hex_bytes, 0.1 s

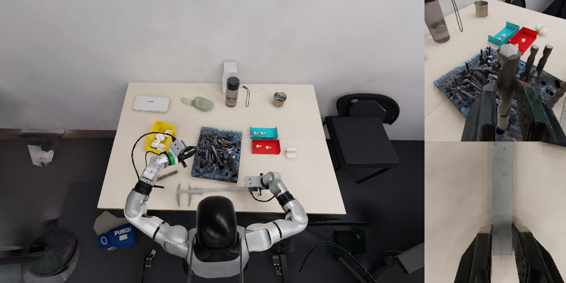R 189 1063 280, -41 91 -1, -5 -1 100, 17. L -86 849 393, 80 33 51, 55 -3 -84, 16. Camera 1076, -1 89 45, 100 1 0

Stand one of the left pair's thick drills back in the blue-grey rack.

800800800800800800FFF7947F981C7FB7FA7FCFFF
